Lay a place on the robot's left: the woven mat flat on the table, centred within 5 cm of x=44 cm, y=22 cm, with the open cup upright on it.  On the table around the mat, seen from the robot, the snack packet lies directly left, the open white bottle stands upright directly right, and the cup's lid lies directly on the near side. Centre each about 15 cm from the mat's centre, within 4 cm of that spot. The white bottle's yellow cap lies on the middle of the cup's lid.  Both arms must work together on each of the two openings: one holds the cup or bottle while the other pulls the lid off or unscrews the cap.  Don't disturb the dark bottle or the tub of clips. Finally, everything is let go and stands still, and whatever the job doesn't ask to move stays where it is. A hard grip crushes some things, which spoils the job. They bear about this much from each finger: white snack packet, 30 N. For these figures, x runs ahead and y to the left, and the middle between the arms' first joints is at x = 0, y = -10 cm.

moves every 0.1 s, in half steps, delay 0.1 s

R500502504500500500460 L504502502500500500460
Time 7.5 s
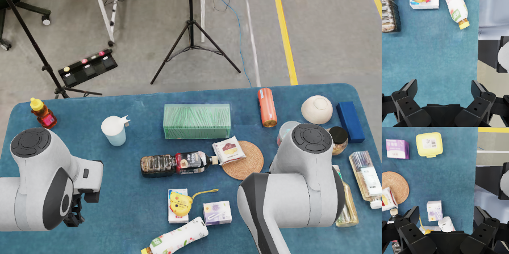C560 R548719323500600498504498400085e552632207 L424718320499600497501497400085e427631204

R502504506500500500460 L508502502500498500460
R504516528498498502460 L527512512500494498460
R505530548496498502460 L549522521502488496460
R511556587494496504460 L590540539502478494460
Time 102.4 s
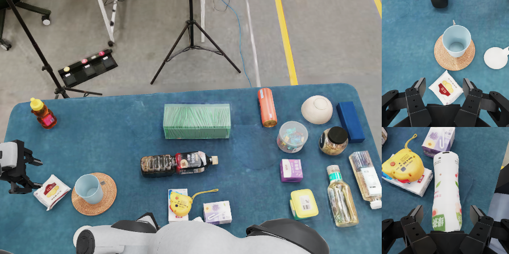C560 R472770307543588521544500410073e525631262 L379742349532593517517512402059e418625253

R502492500
R502492500
R502494500
R502494500
R502494500
R502494500
R504494498
R504496498
R506498496
R508502496
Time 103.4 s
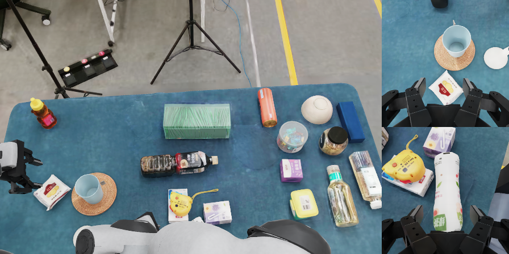C560 R472769307542588521544500410073e525630261 L379742349532593517517512402059e418625253

R514514497
R520524499
R526542506
R529558512
R531574518
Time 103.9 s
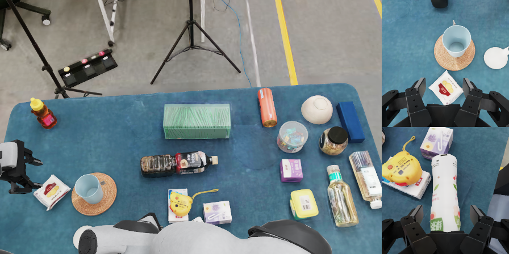C560 R474770307543588520544499410073e525630262 L379742349532593517517512402059e418625253

R531588520
R527590520
R523586517
R515572513
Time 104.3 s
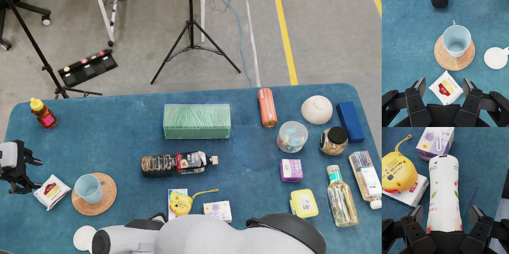C560 R480778309543588521544500410073e523632265 L379742349532593517517512402059e418625253

R509558511
R502542508
R498530508
R498526506
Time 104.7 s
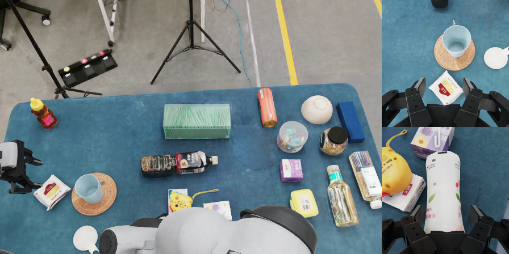C560 R482783310544588521544499410073e521634269 L379742349532593517517512402059e418625253

R498524506
R498524506
R498524506
R498524504500498502460
R498520502498498500460
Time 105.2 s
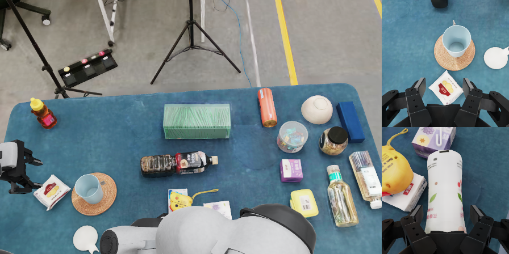C560 R481785311543588521545500410072e521635270 L379742349532593517517512402059e418625253

R498512500498498500460
R498504498498500500460
R498504498498500500460
R498504498498500500460
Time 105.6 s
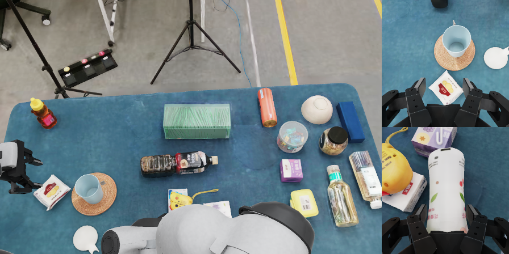C560 R482785311542588522545500411062e520635270 L379742349532593517517512402059e418625253

R498504498
R498504498
R498504498
R498504498
R498504498
R498504498
R498504498
R498504498
R498504498
R498504498
R498504498
R498504498
R498504498
R498504498
R498504498
R498504498
R498504498
R498500498
R498496498
R498472498
R498448498
R498412498
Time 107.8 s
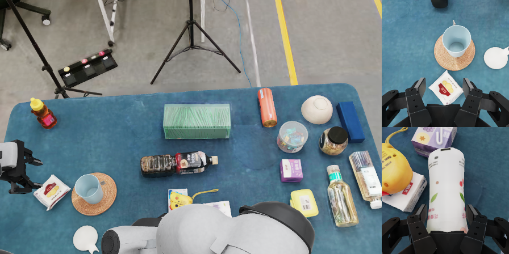C560 R481785311542588521545500411061e521635270 L379742349532593517517512402059e418625253

R498376500
R502344504506498498490
R506320508508496498490
R510314509510498501490
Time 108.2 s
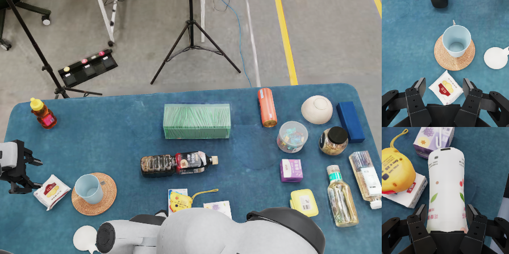C560 R480777310542589517544496410061e524632266 L379742349532593517517512402059e418625253

R512316507508498502490
R507336510505502512490
R501356516503506522490
R488394527500512536490
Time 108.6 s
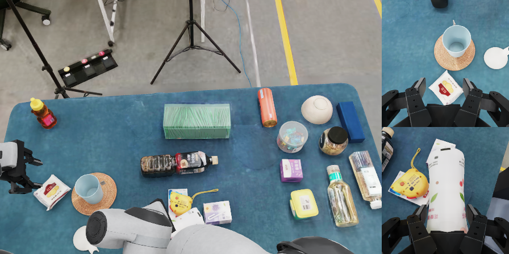C560 R478757312539590518543499410061e534626254 L379742349532593517517512402059e418625253

R482422539499516548490
R471448548498518560490 L508496500500502500500
R469464552496520566490 L516492501500504502500
R467470550496520568490 L546474501500512508500
